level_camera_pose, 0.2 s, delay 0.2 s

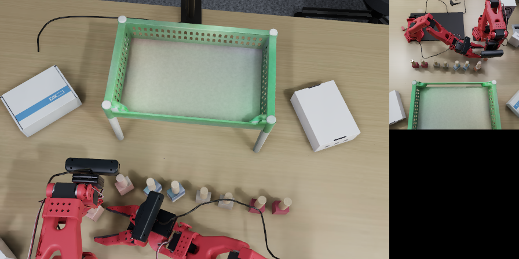R -151 799 127, -87 33 37, 38 -4 92, 53. L -177 768 144, -1 100 2, -81 0 -58, 16. Camera 831, 2 93 36, 100 -2 0
R462700282413533537538496592053 L456692286499600502419500442016

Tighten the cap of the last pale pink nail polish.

R468700283414534537538496592054 L458689296499600497463497407000
